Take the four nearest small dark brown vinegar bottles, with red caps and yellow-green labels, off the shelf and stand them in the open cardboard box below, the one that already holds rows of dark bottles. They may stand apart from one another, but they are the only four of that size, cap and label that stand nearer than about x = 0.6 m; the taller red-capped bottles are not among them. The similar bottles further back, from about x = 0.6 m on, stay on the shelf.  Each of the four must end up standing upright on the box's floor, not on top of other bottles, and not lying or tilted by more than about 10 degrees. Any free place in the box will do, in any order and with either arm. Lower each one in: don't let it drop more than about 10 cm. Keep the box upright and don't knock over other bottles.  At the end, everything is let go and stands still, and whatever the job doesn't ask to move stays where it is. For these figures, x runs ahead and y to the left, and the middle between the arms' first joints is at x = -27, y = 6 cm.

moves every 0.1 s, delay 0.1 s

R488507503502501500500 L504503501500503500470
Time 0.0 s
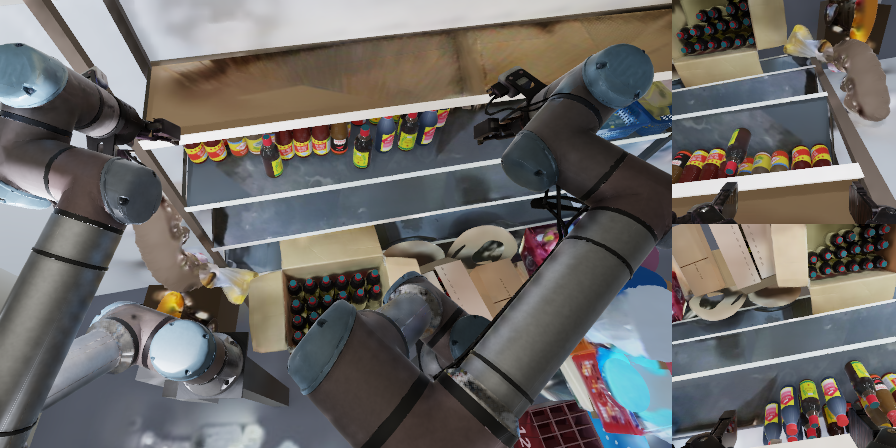C560 R587640382499587550400500499087 L408639380501587549400501501087

R477514507503501500500 L507505501500506500470
R456526513506502499500 L513509502500511500470
R439535518508503499500 L518513503500515500490
R424544522510504498500 L523517504500519500485
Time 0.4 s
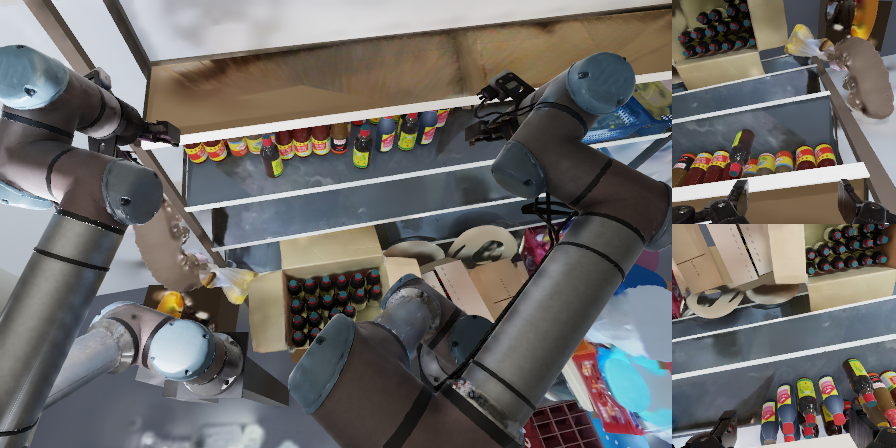C560 R582643383500586552400500500087 L409640380503587548400501505066

R413549525511504498500 L527519505500522500500
R407552526512505498500 L530521505501525500500
R404554526513505499500 L532522505501527500500
R402554526513505499500 L532523505501528500500
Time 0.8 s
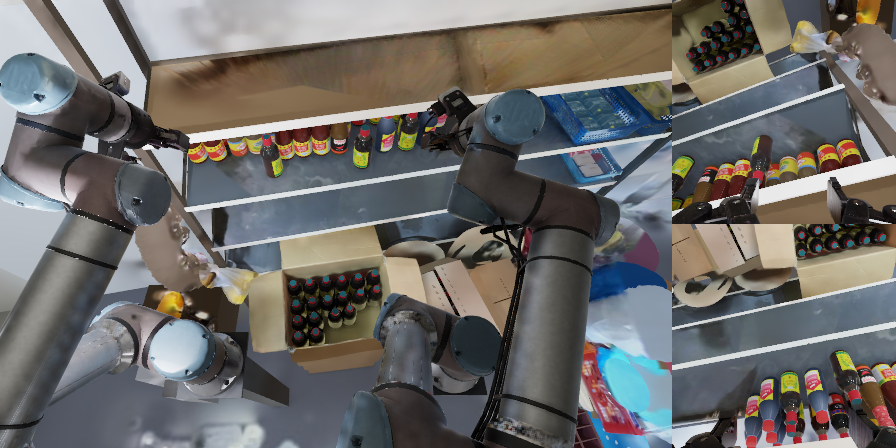C560 R562654389503581558400502503087 L415644381512587547403501523058

R401555525514505499500 L532523505501528500500
R401555525514505499500 L532523505500528500500
R401555525514505499500 L532522505500528500500
R401555525514505498500 L532522505500528500500
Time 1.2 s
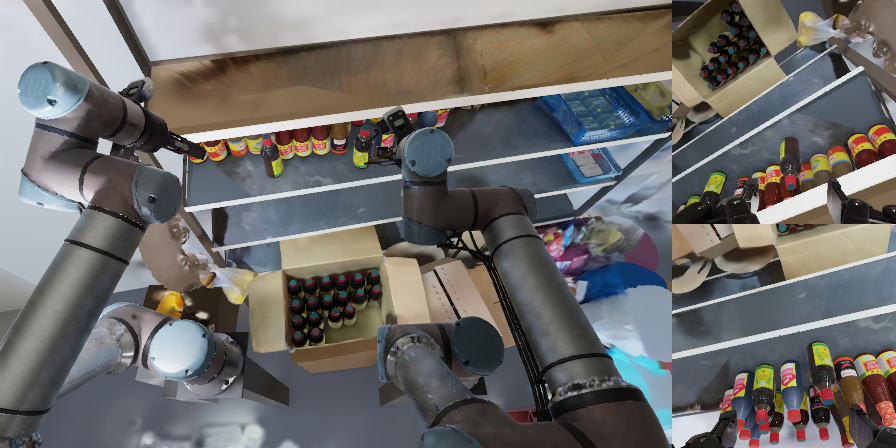C560 R539668395507574567400502508087 L423650383522587544411501545058

R401556524514505498500 L532522505500528499500
R401556524513505498500 L531522505500528499500
R401556524513505498500 L531522505501528499500
R401555525514505499500 L531522505501528500500
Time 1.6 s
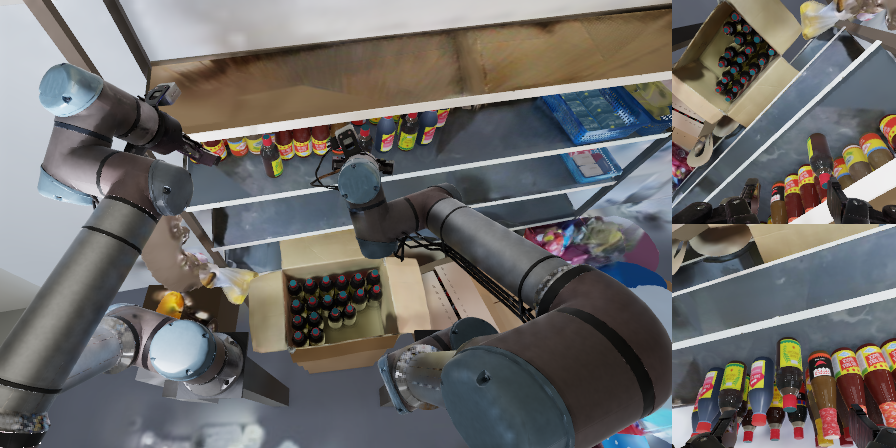C560 R516681401511566574401503512087 L431655384532587537424501564058

R401556525514505499500 L531523504501528500500
R402556526514505499500 L531523504501529500500
R402557526513504498500 L532523504500529500500
R402557526513504498500 L532523504500529500500
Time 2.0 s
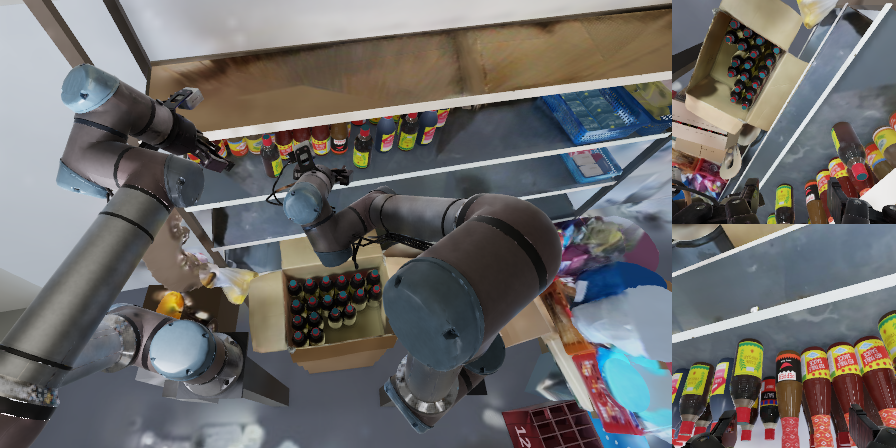C560 R492694407515557581401502517087 L438660385540587529441500581058

R402557526513504498500 L533523504500529499500
R402557526513505498500 L532521505501528499500
R403557526513505498500 L532521505501527499500
R409557528512505498500 L530519505501525499500
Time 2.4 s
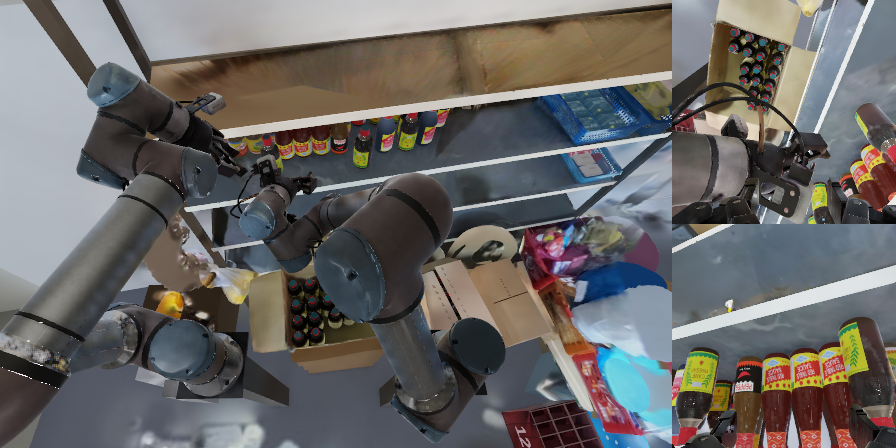C560 R468707413518548586402502520087 L446666386546587518462501592058

R415557531512504499500 L527517504501523500500
R438550532509503499500 L523514504501519500500
R459543533506502500500 L519512503500515500500
R478530525504502500500 L513508502500510500500
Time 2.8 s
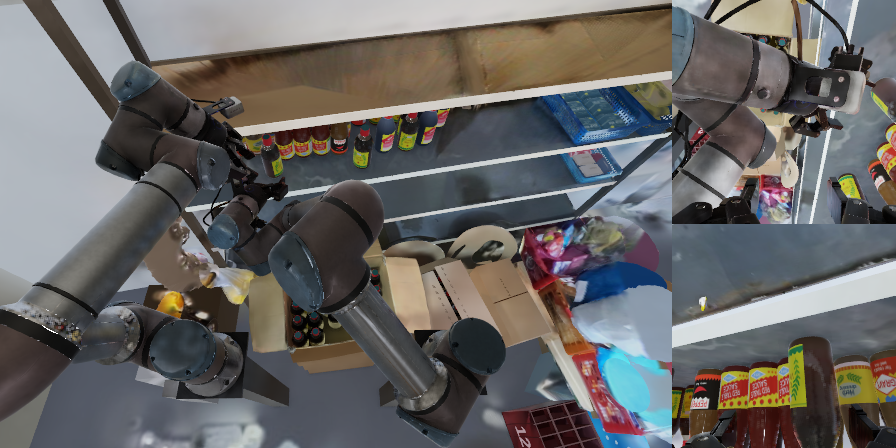C560 R448720420522540589403501524087 L452671388549587510480500598058

R489519517 L508505501500506500500
R496510510 L505502501500503500500
R499505506 L503500501
R500502503 L502500500
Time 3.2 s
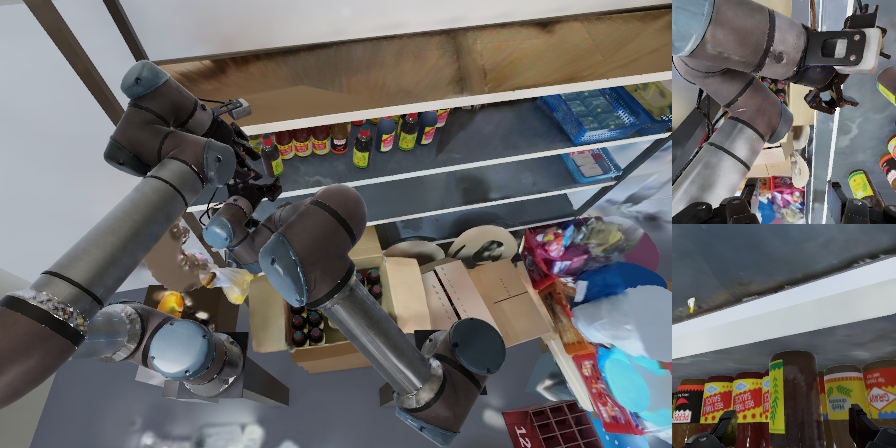C560 R444726425523538590403500525087 L455672388549587507486500599058

R500501502 L501499500
hold
hold
hold
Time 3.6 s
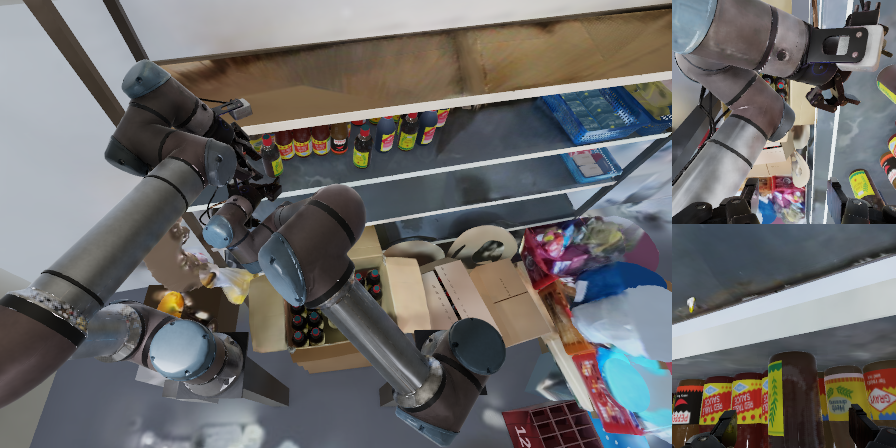C560 R444726426523537590403500525087 L455672388549587506487500599058

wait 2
R502500512
R505501525
R507501538
R509502547
R511501549
R512501549
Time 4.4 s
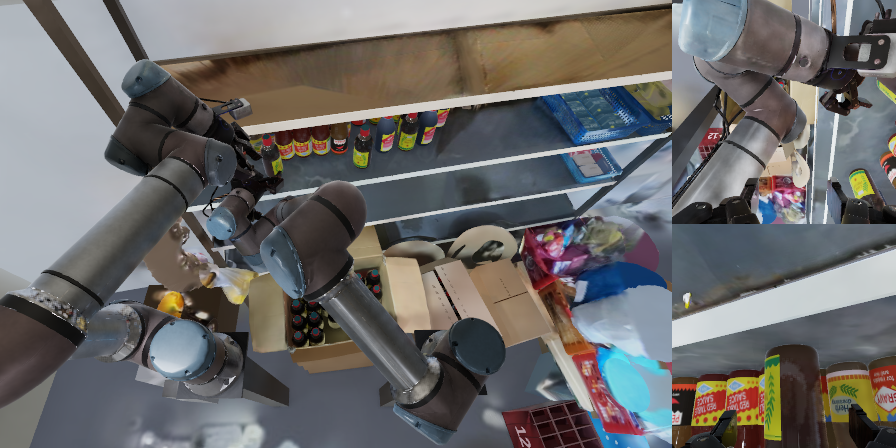C560 R445726433523537590403500525087 L455672388549587506487500599058

R512501545
R511501542
R508500530
R505500520
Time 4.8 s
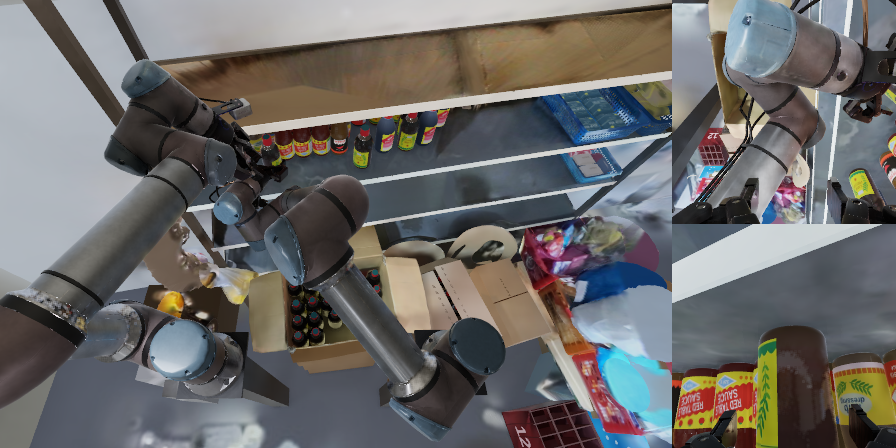C560 R448727445523537590403500525087 L455672388549587506487500599058

R503500511500499500460
R501500506500499500460
R501500503500499500460
hold
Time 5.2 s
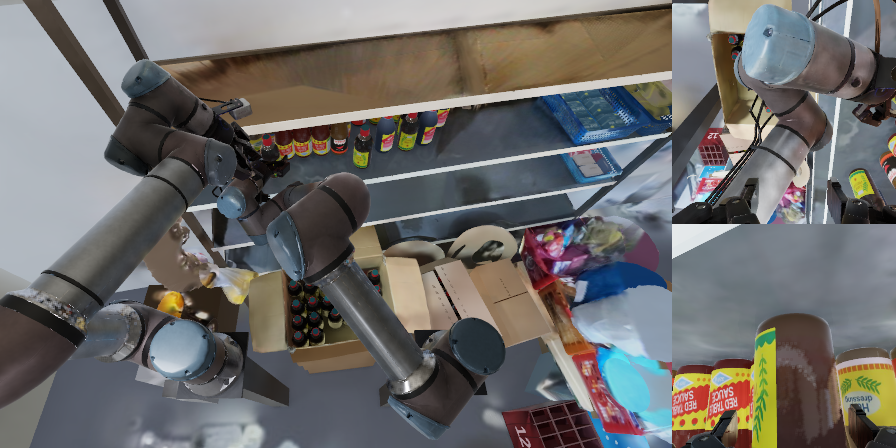C560 R449727448523537590403500525079 L455672388549587506487500599058

R500501501500500500460
R500501500500500500460
R499489496500500500460
R498478492500500500460
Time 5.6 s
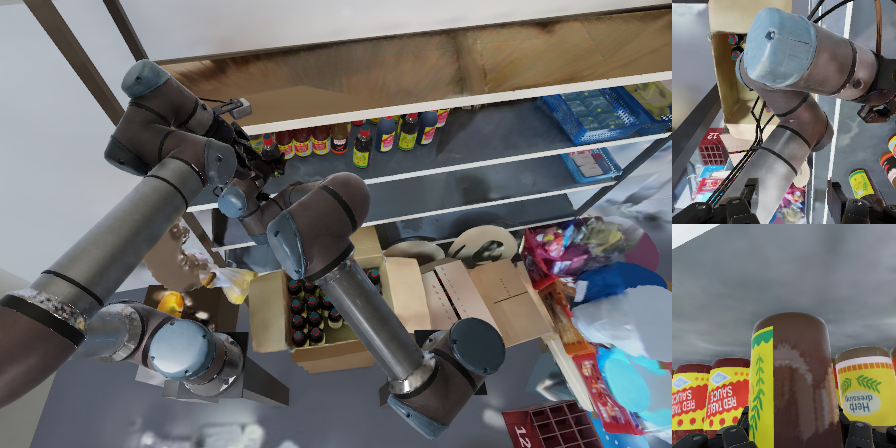C560 R449726449523537590403500524060 L455672388549587506487500599058

R493473476
R488470460
R491476438500495500490
R496484420500490500490
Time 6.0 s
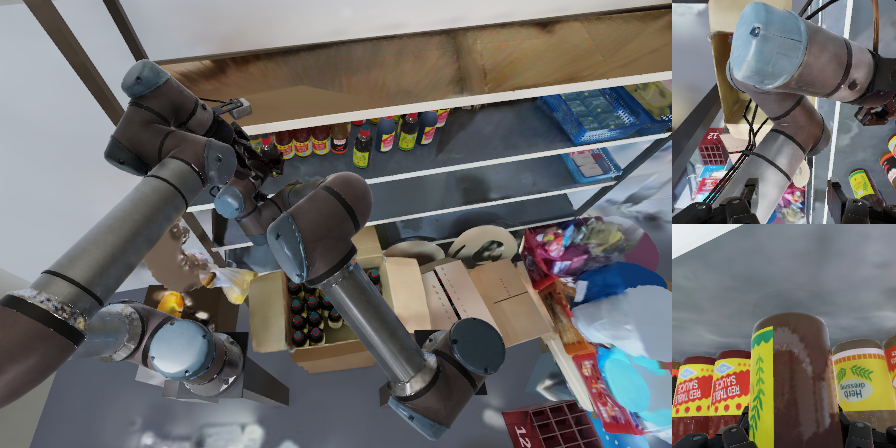C560 R448722444523538590403500524060 L455672388549587506487500599058

R513490420500480500490
R527493424500472500490
R541495437501466500490
R551496447501463501490
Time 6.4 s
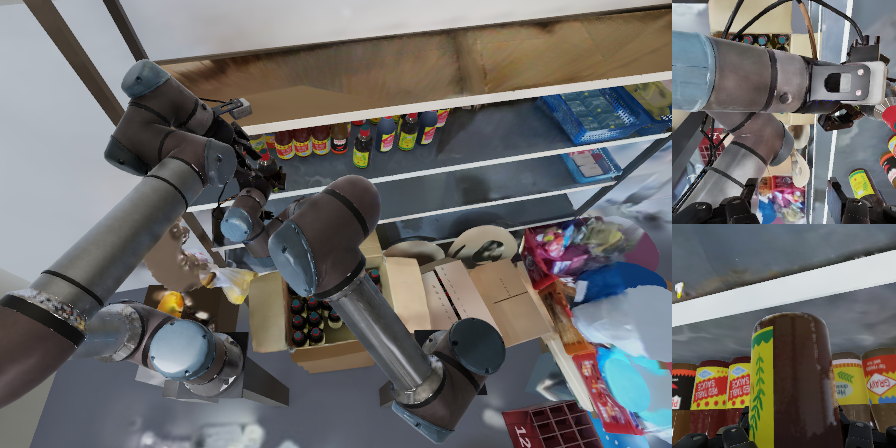C560 R450720426510538592401500510060 L455672388549587506487500599058

R557496455501461501490 L510509502
R559497459501460501490 L520518504
R560502460502459500490 L539534506
R561508460502459500490 L554548508
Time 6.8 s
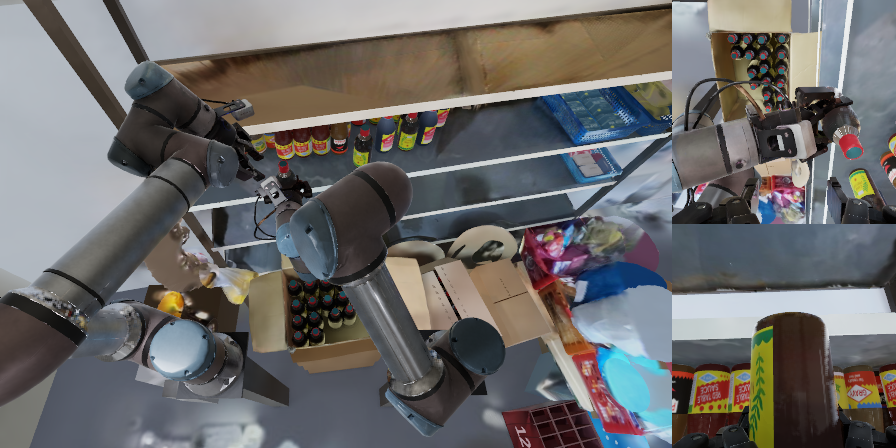C560 R463721416480539590402500479060 L457674389549587507487500599058

R561519460502459500490 L567559510
R561528459502459501490 L576566511
R558536460501460501490 L578568511
R556539461501462501490 L578567511
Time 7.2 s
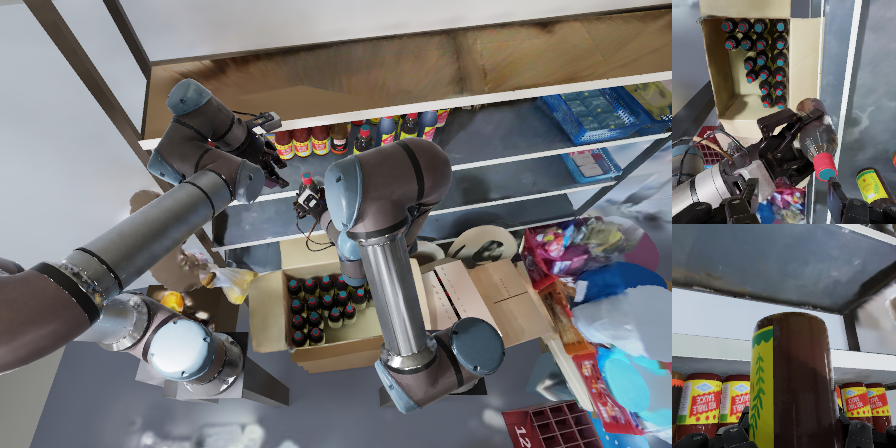C560 R479727408451539578415500447060 L471687392549587507487500599058

R547534467501468501490 L567558509
R539528472501474502490 L556548507
R526517481501482502490 L538533504
R516510488501489502490 L524521502
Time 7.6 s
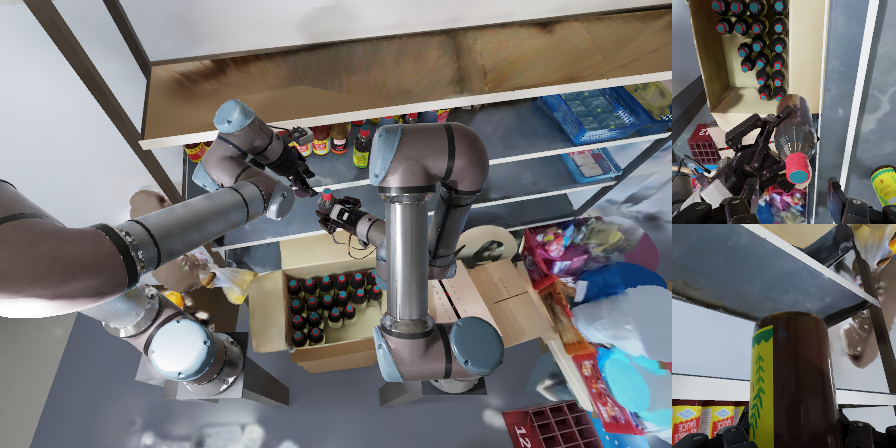C560 R491736401431538561434500425060 L488701395549587507487500599058

R508505493500494501490 L513512501
R504502496 L506506500
R502501498 L503503500
L502501499
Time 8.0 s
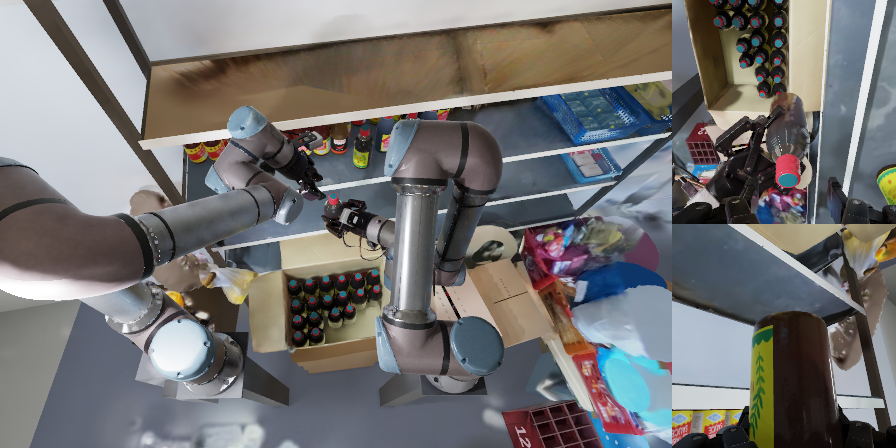C560 R494738399426537556439500421060 L492705395549587507487500599058

L501501499
hold
hold
hold
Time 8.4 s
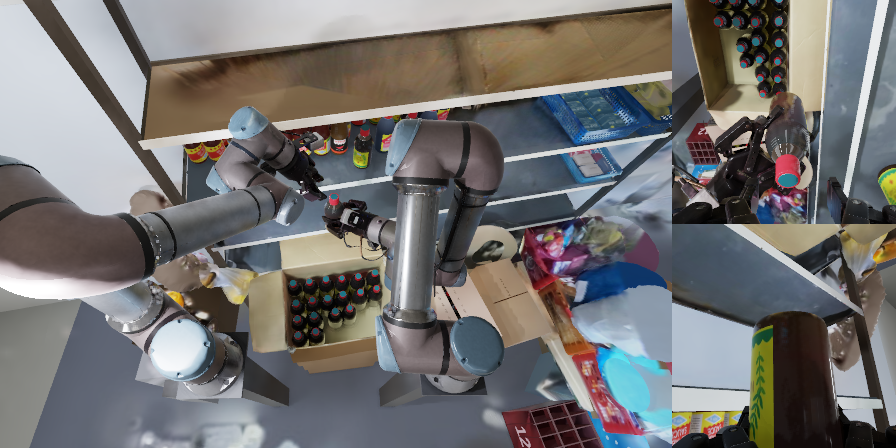C560 R494738399426538556440500420060 L492705395549587506487500599058

hold
L506509500
L512518500
L518527500
L521532500
L521533500
L519532500
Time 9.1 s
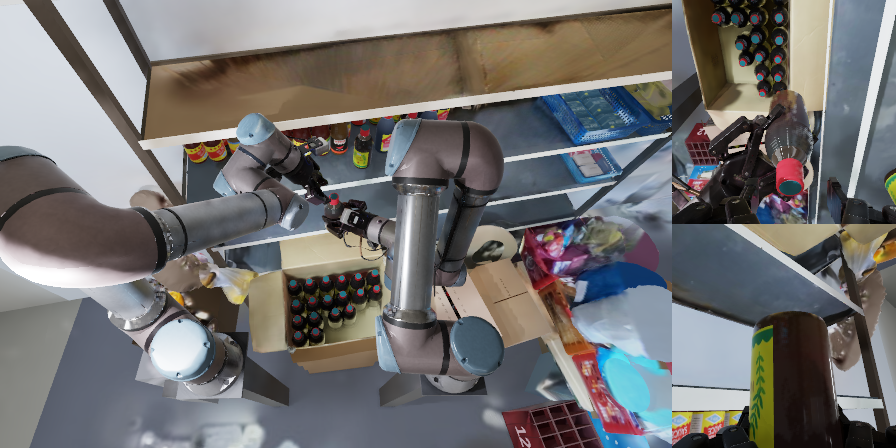C560 R494738399426538556439500420060 L496711395549587506487500599058

L514524500500500500460
L509516500500500500460
L505509500500500500460
L503505500
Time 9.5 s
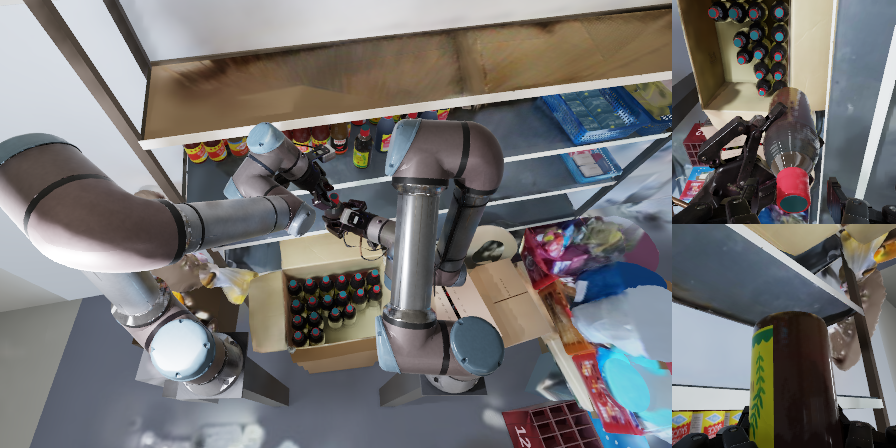C560 R494738399426538556439500420060 L500717395549587506487500599050

L501502500500500500460
L500500500500500500470
R499500499500500500527 L499500500500500500472
R499499499500500500527 L499499500500500500472
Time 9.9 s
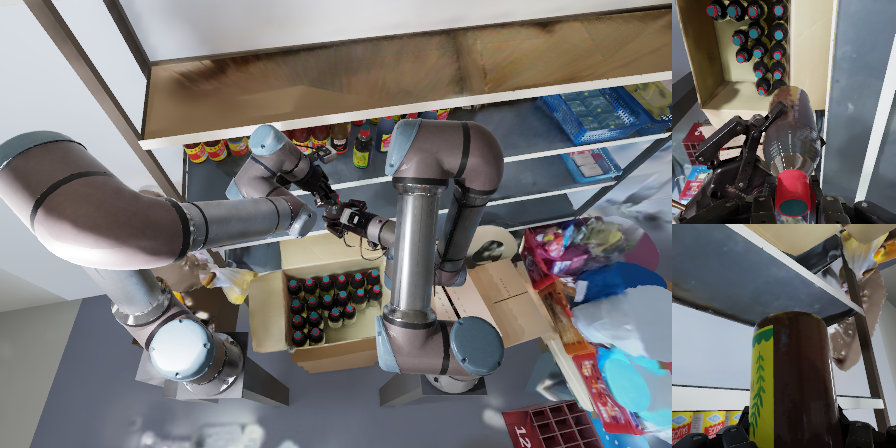C560 R494738399426538556439500421060 L500718395550587507487500599028

R509499492500500500527 L499499500500500500472
R518499484500500500527 L498499500
R533500476500501500521 L498508492500504500490
R545500470500502500505 L498518485500508500490
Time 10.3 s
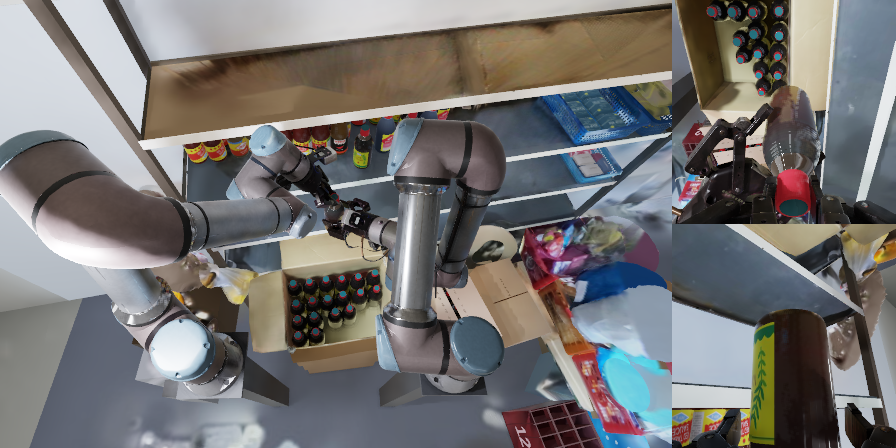C560 R496737397426537556439500420084 L500718395549587507487500599028

R558495485500507500500 L497538470500514500490
R567489502500512500500 L497555459500520500490
R574483523500518500500 L496569448500525500490
R579480538499522501500 L495578441500528499490
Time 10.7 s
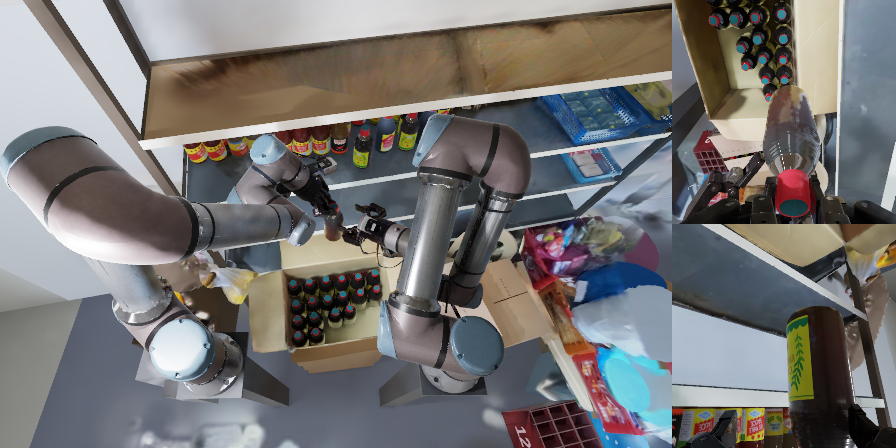C560 R509736394429537560436501423087 L500727389549587502497500600028

R578477551499524500500 L495582437500531499490
R577475560499526501500 L494585435500532499490
R562474572500525500500 L494586434500532500490
R548472581500525500500 L494587434500533500490
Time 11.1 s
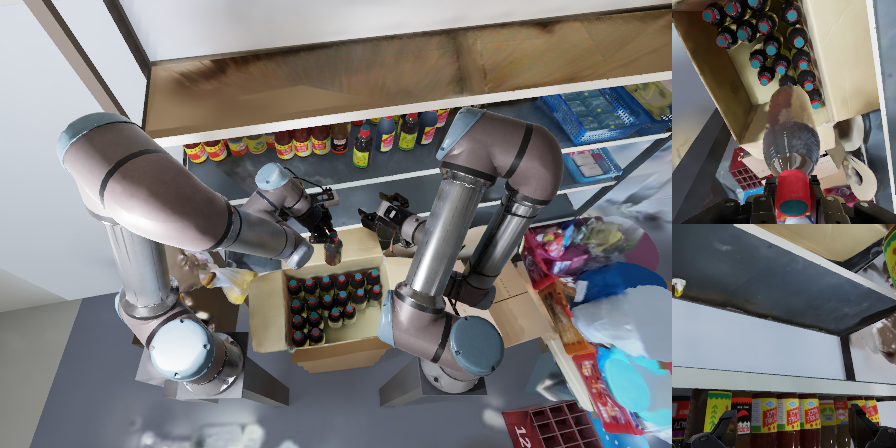C560 R527731406442537572422500437087 L499746375548587489521500598028

R526477585500521500500 L494587433500533500490
R508481585500518501500 L494587433500533500490
R496491572500512501500 L494588434500532499490
R490500558500508501500 L494589435500531499490
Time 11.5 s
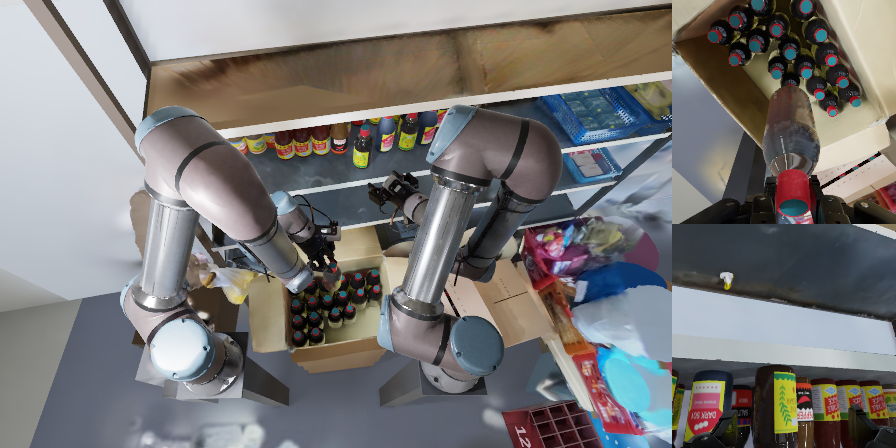C560 R535726426456538581412500452087 L498768359543587477547500588028

R490503539500504501500 L495591438499529499490
R493505523 L496593442499527500490
R496505512 L500596449500522500490
R498504506 L503599455500518500490
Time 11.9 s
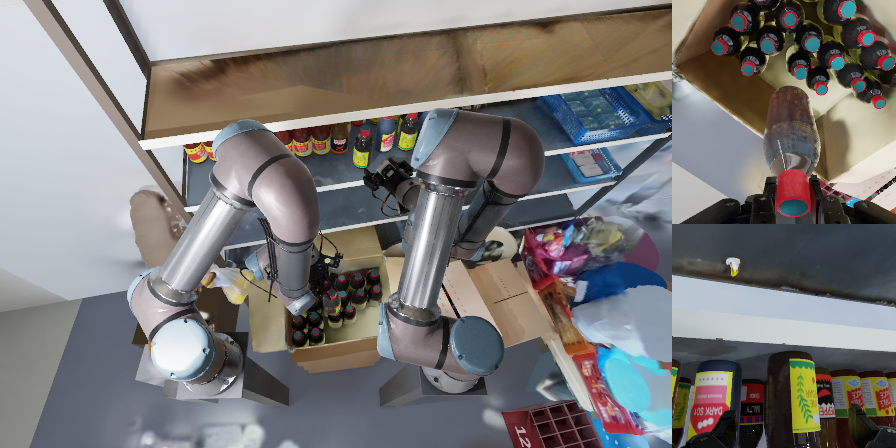C560 R532726437459537584410500456087 L497790344536587466567501574028

R499503503 L506598464500512499490
R500503501 L508597471500508499490
R500502500 L508582479500504499490
L507569484
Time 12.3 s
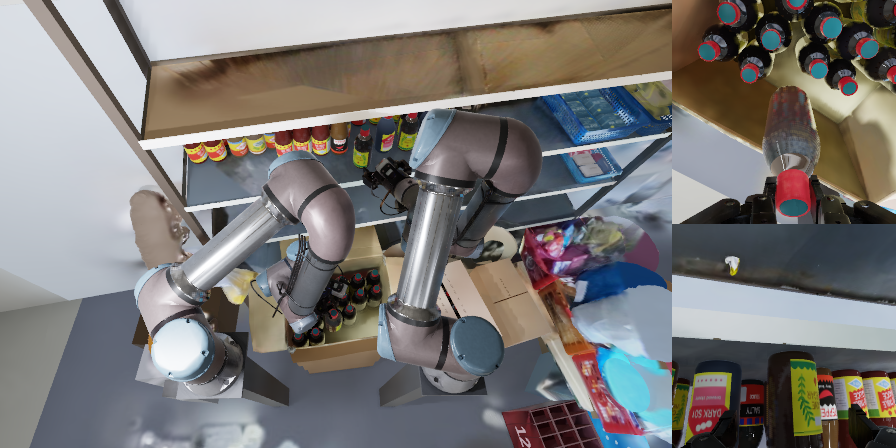C560 R532726438460537584410500456087 L499813334532587462576500566028

L505546490
L504529494
L503515497
L502507499
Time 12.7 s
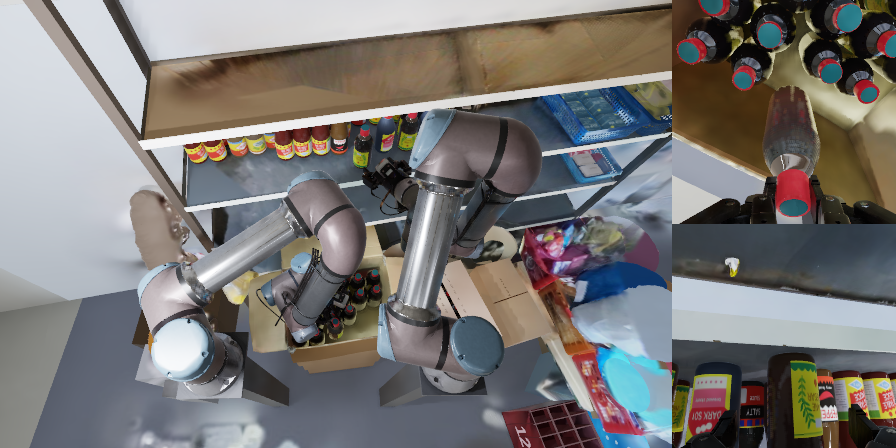C560 R532727438460537584410500457087 L500827331532587462576500565028

L502503500
hold
hold
hold
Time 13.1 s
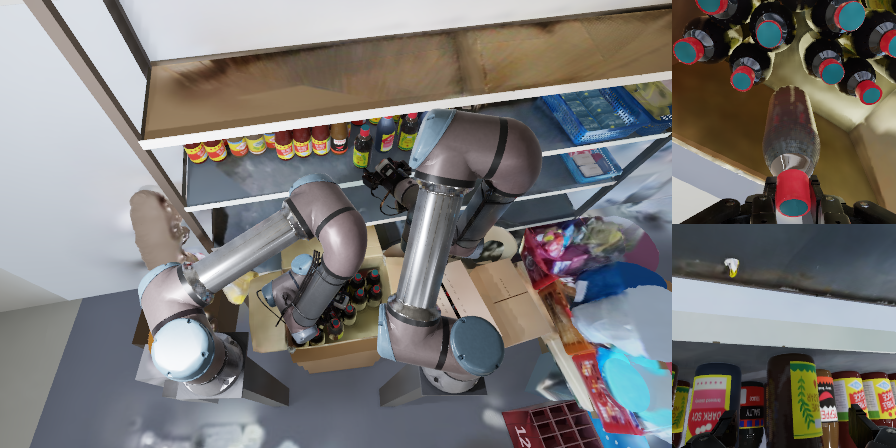C560 R532727438460537583410499457087 L500828331532587462576500565028

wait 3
R494499511 L499513500
R488499521 L497527500
R482499532 L497547500
R478500539 L497563500
R477501541 L498571500
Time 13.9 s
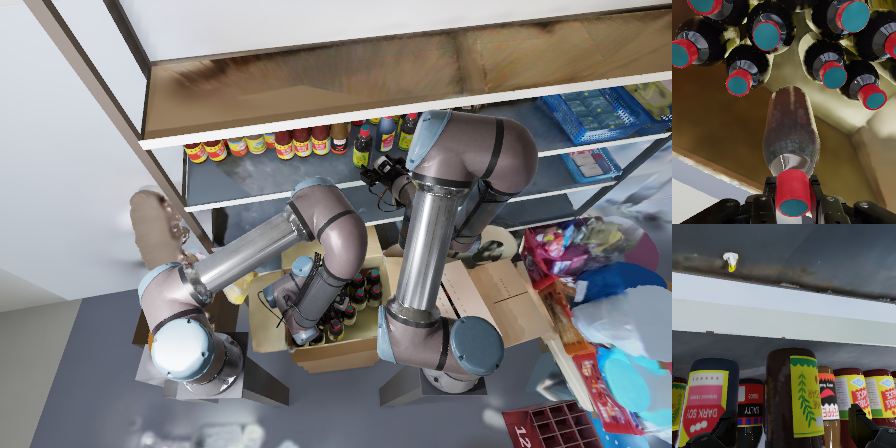C560 R530726442460537584410500457087 L500834331532587462576500565028

R478502541 L498575500
R480502539 L498565500
R482502536 L498554500
R487502527 L498543500
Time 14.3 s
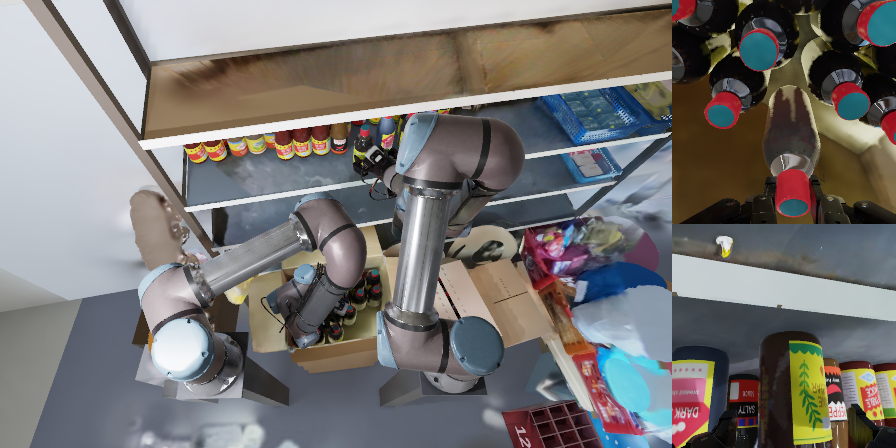C560 R524726451460537584410500457087 L500850331532587462576500565028

R491502518 L499535500
R495502510499500500460 L499524500
R497503505499500500460 L499516500
R498503503499500500460 L499509499500500500520
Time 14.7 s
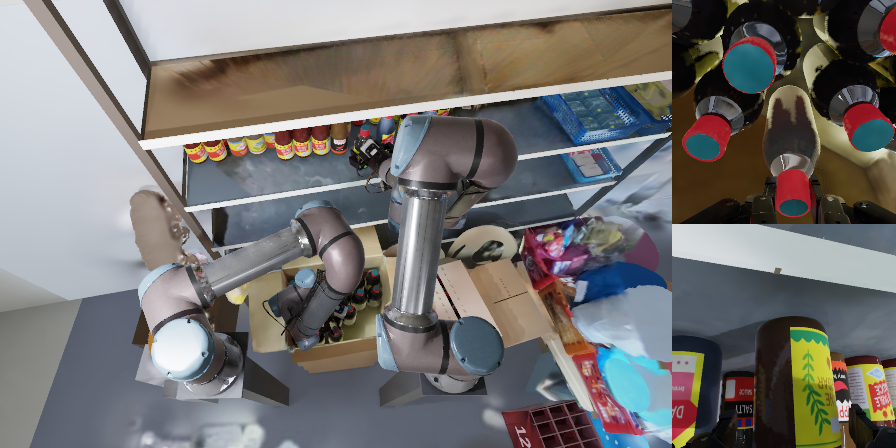C560 R522726456460537584410500457087 L500859331533587462576500565028

R498503501 L498505499500500500520
R499502501500500500460 L496490502500500501520
R500502500500500500460 L495475505500500500520
R501491496500500500460 L490453511500500501513
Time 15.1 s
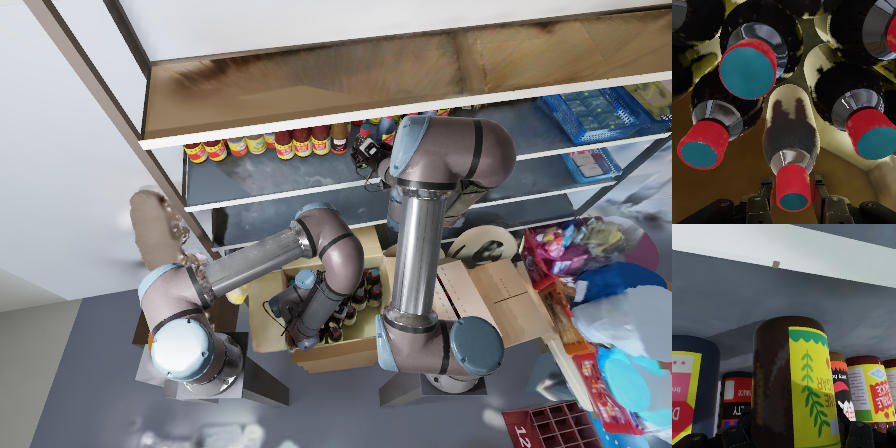C560 R521726457460537584410500457060 L500860331533587462576500565041

R503480493500500500460 L486435516
R509475479 L482419523500499500500
R514470467 L479408528500497500500
R510476446501497500490 L478402533500493500510
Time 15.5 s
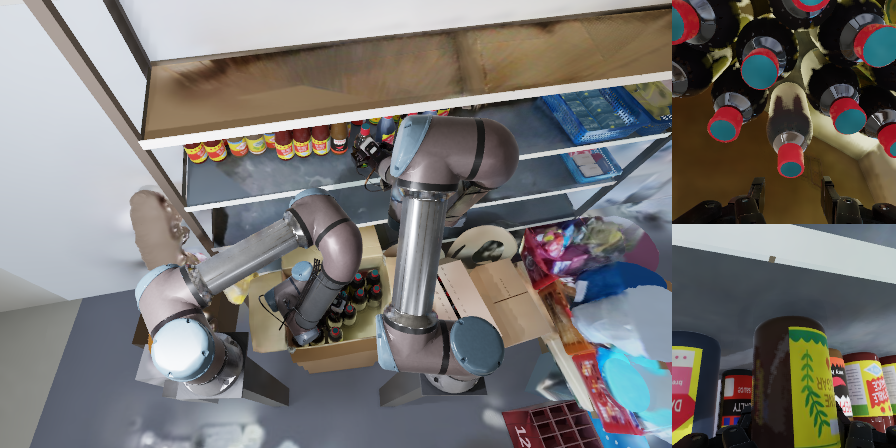C560 R522724455460538583410499457060 L497846335532587462576500565048

R503484428501493500490 L478398536500489500510
R484490418501487500490 L479397539500483500510
R466494413501482500490 L480396542500479500510
R451500414501478500490 L481397544500475500500
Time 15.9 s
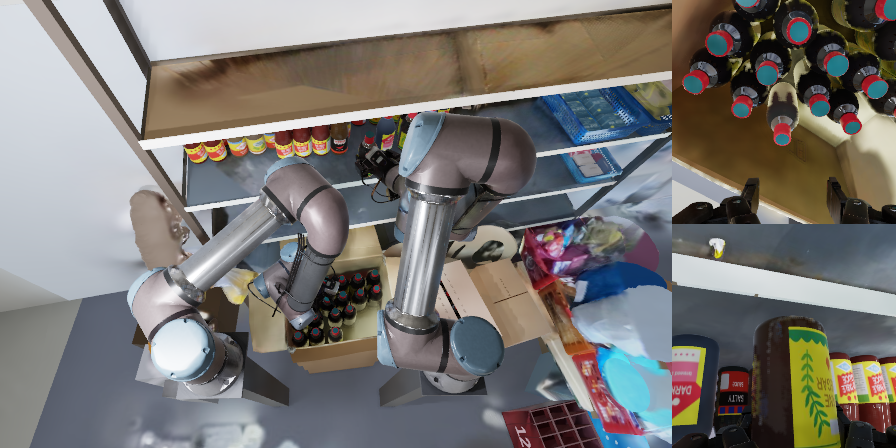C560 R523720440455538581412499452060 L493822344536587465571500571057

R442504415501476500490 L481397545500472500500
R440518420501476500490 L481397546500471501500
R439531423501477500490 L481397546500470501500
R444542430501479500490 L481397546500470501500
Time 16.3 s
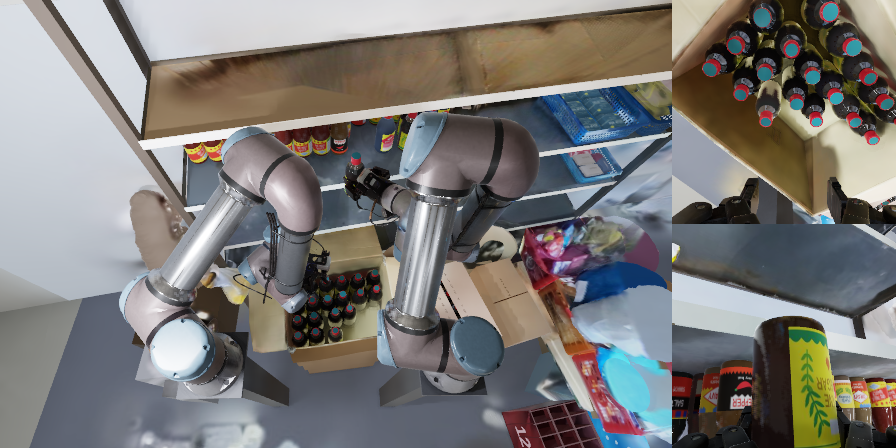C560 R510722420441538571423499436060 L489797355543586474553500585058

R449548436501481500490 L481398546500470500500
R458544448501484500490 L481398546500470500500
R466538457501487500490 L481398546500470500500
R477525471501491500490 L482398546500470500500
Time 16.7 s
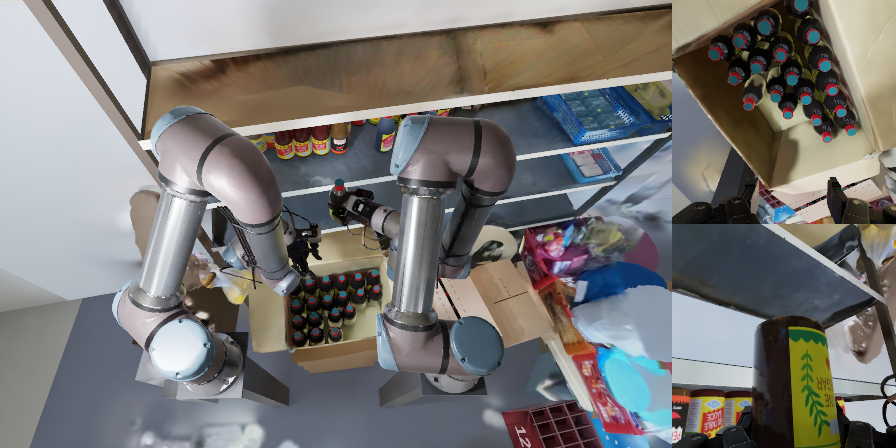C560 R498733405430538561434499425060 L485772366548587485531500595058

R486515481501494500490 L482397546500470500500
R493507489501497500490 L487397545500472500500
R497502494 L491396546500474500500
R499500497 L503396545500478500500
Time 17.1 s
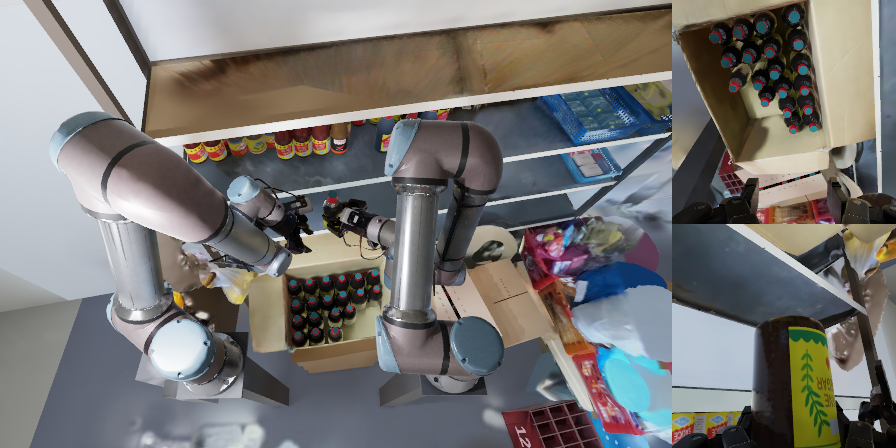C560 R494738400427538557439500421060 L481748377550587497507500600058

R499498498 L512397544500481500500
R500498498 L524403539500487500500
R500498499 L534408536500491500500
L535424528500495500500
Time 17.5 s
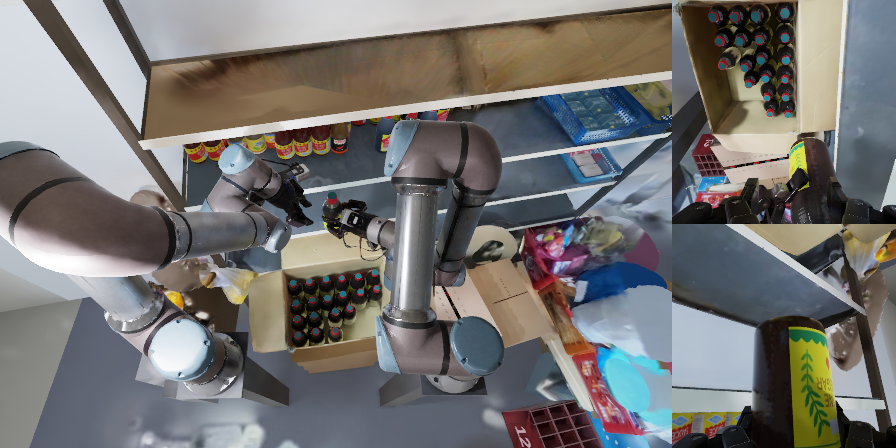C560 R494738399427537557439500421060 L483724388550586505490500600058

L533438522
L523458515
L514474509
L507486505
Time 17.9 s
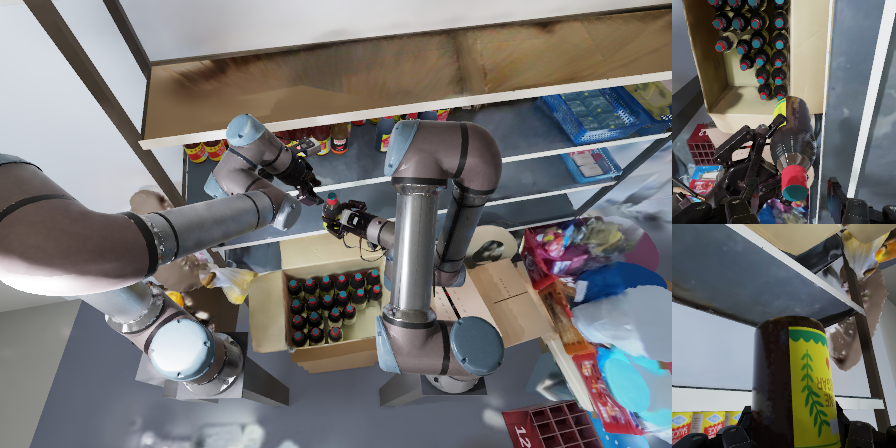C560 R494738399426537557439500421060 L491708394550586506487500599058

L503493502
L501496501
hold
hold
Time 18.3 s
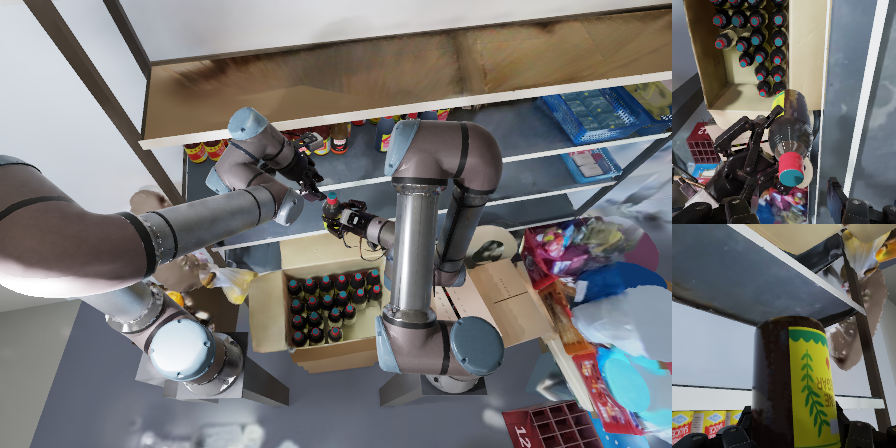C560 R494738399427537557439500421060 L492705395550586506487500599058

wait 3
L505511500
L510521501
L514530501
L517535501
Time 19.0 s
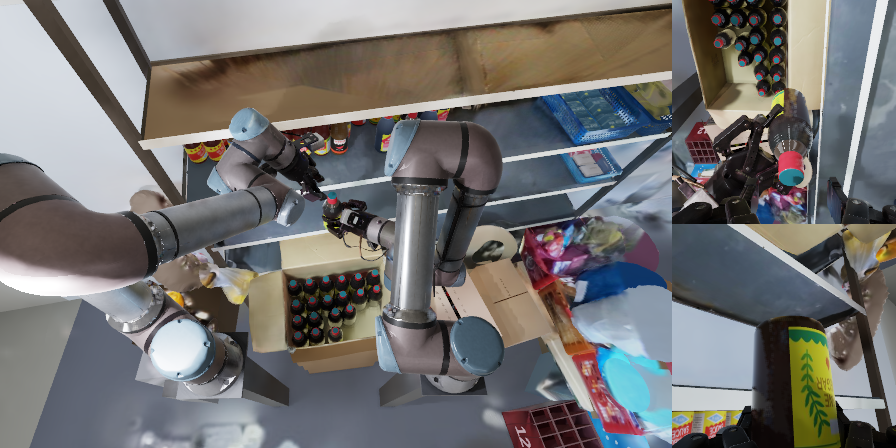C560 R494738399427537557439500421060 L493707395550586507487500599058

L517535501
L517533501
L513525501499500501460
L509517500499500501460
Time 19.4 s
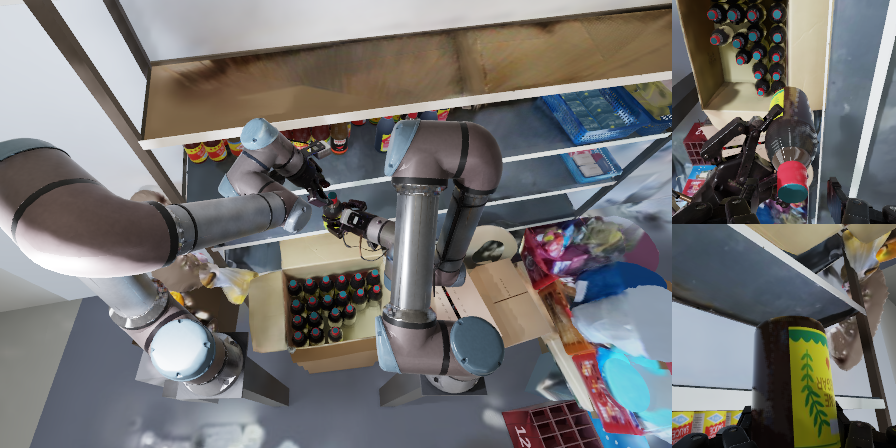C560 R494738399427537557439500421060 L497714396550586507487500599058

L505510500499500500460
L503506500
L502503500500500500460
L501502500500500500470
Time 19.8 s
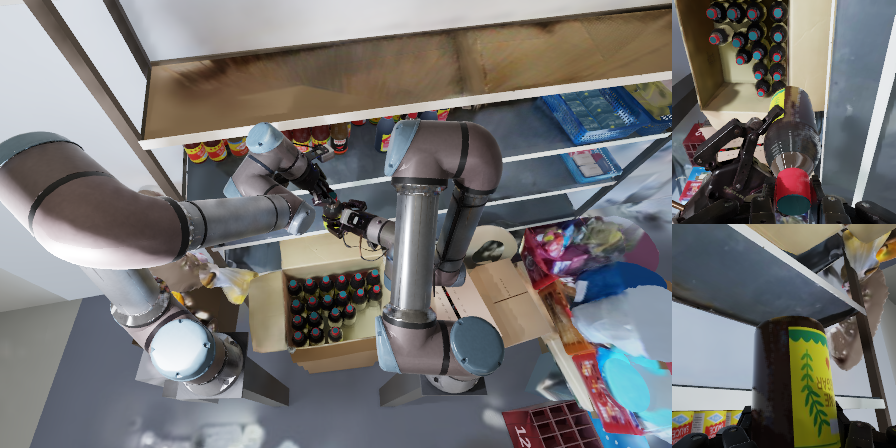C560 R494738399427537557439500421060 L499718396550587506487500599029

R499500499500500500527 L500501500500500500471
R499499499500499500527 L500501500500500500471
R509499491500499500527 L499501500500500500472
R519499483500499500527 L499500499
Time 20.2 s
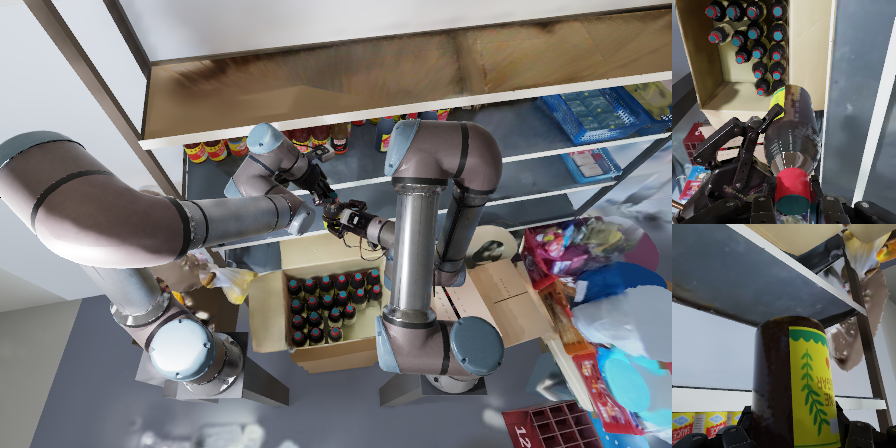C560 R494738399427537557439500421063 L499718396550586506487500599028

R536499476500501500520 L501510492500504500490
R549499471500502500500 L503521484500507500490
R562493489500509500500 L507540470500514500490
R572486508500514500500 L511556459500520500490
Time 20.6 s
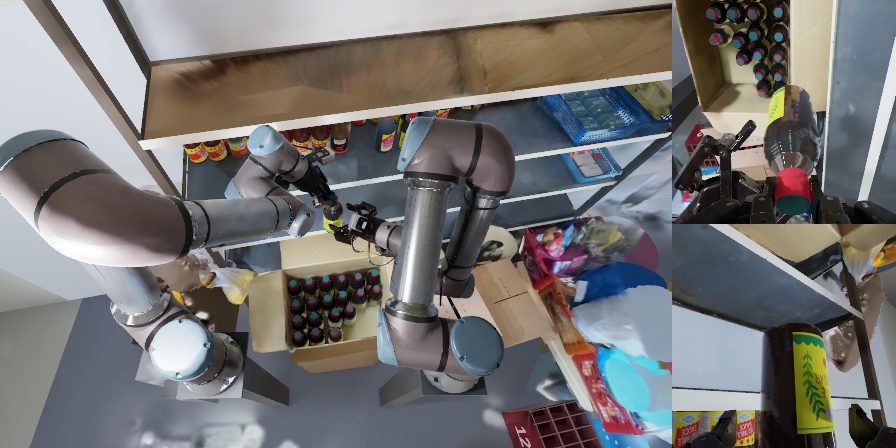C560 R502738394427537557439500421087 L499720395550587505489500599028

R579480529500520501500 L513570449500525500490
R584477543500523501500 L514579442500529500490
R586473553501525501500 L515584438500531500490
R586471559503526502500 L515587436500532500490
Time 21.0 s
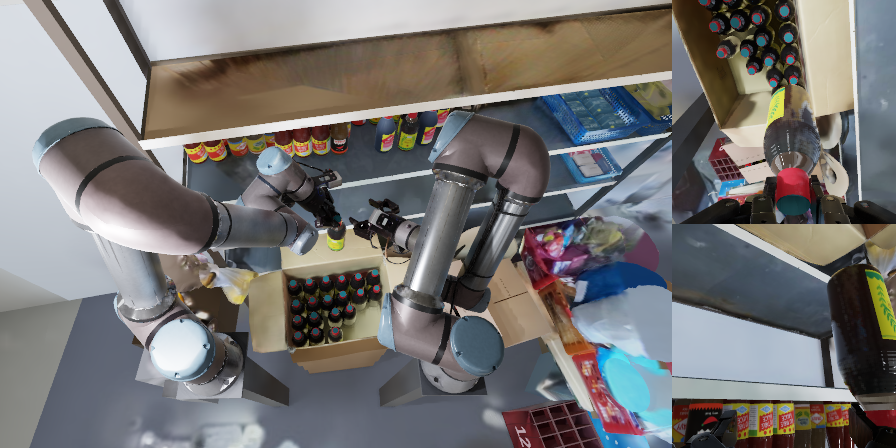C560 R520734400436537567428500431087 L503736384550587496508500600028

R584467565506526503500 L515588435500532500490
R582464568508526504500 L515588435500533500490
R578459571511525505500 L515589435500533500490
R574456573513525505500 L515589434500533500490
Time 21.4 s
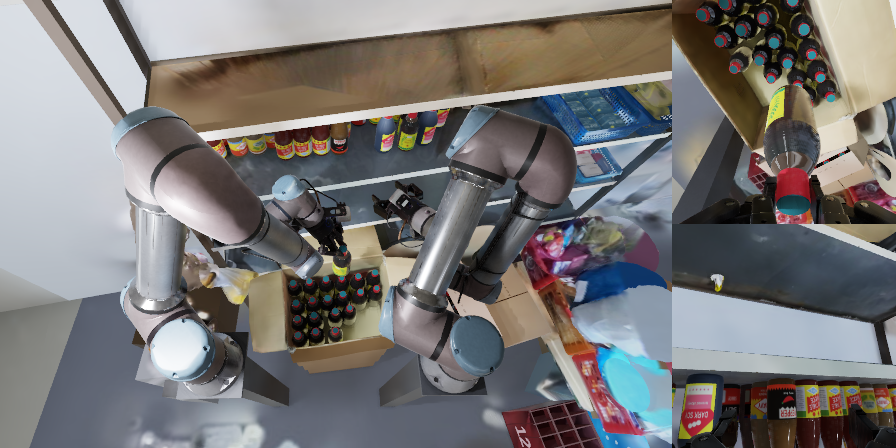C560 R539727415451533581415501448087 L507757369546587483535500594028

R571454575515524506500 L515590435500532499490
R569452576516524506500 L515590436500531499490
R562453575516522506463 L515592440500529499490
R556454574515520506463 L515594443500527500490
